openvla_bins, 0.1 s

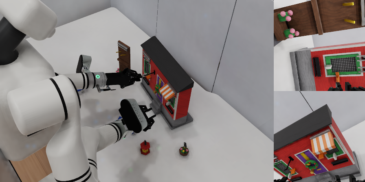R 46 77 1085, 56 -19 81, 48 87 -13, 22. L 5 -51 1219, 89 -7 45, 30 -65 -69, 13. Camera 989, 0 -68 -73

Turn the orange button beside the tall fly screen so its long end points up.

128 128 128 128 128 128 90 130 128 130 126 130 127 49
